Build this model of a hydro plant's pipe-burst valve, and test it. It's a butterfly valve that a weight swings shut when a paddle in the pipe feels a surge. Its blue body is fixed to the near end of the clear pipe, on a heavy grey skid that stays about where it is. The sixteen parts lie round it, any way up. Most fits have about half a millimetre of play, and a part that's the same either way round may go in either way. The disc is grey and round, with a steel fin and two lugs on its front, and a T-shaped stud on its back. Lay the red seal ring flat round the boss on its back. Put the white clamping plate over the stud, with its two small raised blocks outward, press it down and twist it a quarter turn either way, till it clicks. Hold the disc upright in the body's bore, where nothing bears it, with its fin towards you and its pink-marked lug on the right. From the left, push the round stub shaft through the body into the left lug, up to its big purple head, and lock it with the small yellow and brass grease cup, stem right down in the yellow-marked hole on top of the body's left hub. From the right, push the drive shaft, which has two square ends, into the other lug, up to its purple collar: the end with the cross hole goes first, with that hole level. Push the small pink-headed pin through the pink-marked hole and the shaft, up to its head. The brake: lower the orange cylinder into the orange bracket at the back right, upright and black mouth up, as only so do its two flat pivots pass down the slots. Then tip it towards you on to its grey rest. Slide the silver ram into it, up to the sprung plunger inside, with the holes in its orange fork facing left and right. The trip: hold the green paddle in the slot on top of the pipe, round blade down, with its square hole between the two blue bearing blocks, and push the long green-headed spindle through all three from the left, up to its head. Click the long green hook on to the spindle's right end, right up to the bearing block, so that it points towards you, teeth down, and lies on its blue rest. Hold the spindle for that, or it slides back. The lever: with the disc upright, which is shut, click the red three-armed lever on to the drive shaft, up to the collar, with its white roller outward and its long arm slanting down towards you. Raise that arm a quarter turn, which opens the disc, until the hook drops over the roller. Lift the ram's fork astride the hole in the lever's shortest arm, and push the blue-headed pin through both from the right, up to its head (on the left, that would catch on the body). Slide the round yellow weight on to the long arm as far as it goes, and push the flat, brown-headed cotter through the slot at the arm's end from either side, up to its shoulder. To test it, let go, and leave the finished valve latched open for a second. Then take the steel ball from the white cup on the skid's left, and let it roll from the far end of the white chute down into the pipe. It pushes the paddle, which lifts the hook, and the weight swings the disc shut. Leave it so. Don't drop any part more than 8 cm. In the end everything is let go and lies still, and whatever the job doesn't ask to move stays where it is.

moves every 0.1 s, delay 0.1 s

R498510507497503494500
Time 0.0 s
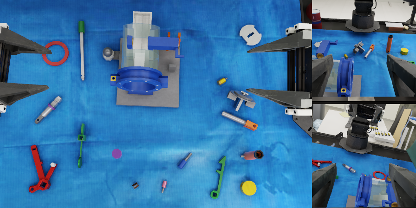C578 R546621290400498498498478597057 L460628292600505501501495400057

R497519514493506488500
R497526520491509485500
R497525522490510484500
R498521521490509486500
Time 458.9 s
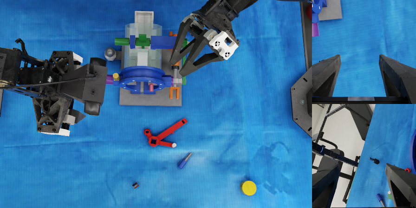C578 R516642297433533433471571564049 L472655282534594495490499401039

R486498491516486510500
R487499490516486509500
R487499490516486509500
R488499490516485509500
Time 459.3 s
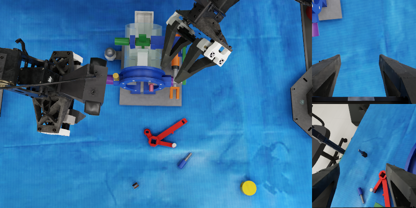C578 R513643295442541429453555570049 L472655282533594495490498401039

R488500489515485510500
R489500489515485510500
R489501488515485509500
R490500487515484509500
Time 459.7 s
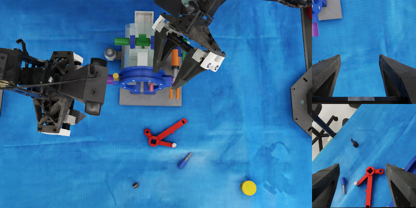C578 R510646292451549428436536568049 L472656282533594495490498401039

R490500487514484509500
R491500487514484509500
R491501487513484510500
R492501486513484510500
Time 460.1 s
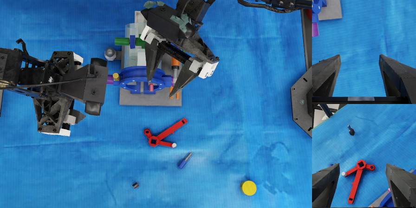C578 R509649288461558428421519558049 L472656282533594495490498401039

R493501486513484509500
R493500485513483509500
R493500485513483509500
R494500485512483509500
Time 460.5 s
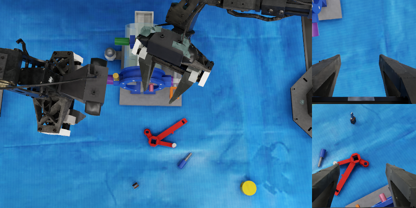C578 R508652285471566431409503541049 L472656282533594495490498401039

R494500486512483509500
R495501486512483509500
R495500485512483509500
R495500485511482509500
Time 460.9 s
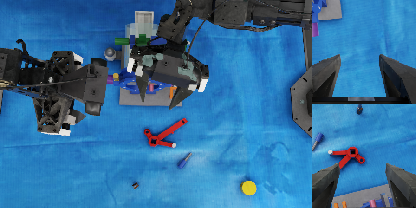C578 R508655281479574436403490520049 L472656282533594495490498401039

R495500484511482508500
R496499485511482508500
R496499485511482508500
R496499485510482509500
